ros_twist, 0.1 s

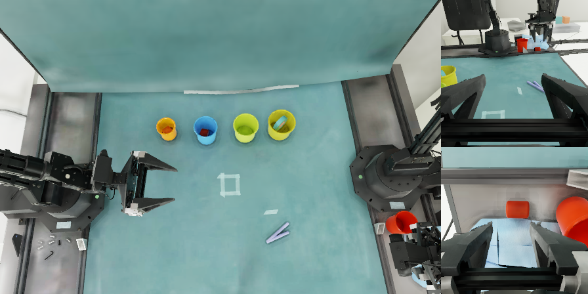R -227 -468 73, -3 0 -100, 100 -1 -3, 43. L -30 145 219, -11 -99 1, -99 11 -1, 66. Camera -240 20 976, 37 0 -93, -6 -100 -2

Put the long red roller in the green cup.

right_twist: {linear: {x: 0.019, y: 0.000, z: -0.123}, angular: {x: 0.00, y: 0.04, z: -0.03}}
right_gripper: {position: 0.048}
left_twist: {linear: {x: 0.000, y: 0.000, z: 0.000}, angular: {x: 0.00, y: 0.00, z: 0.00}}
left_gripper: {position: 0.067}
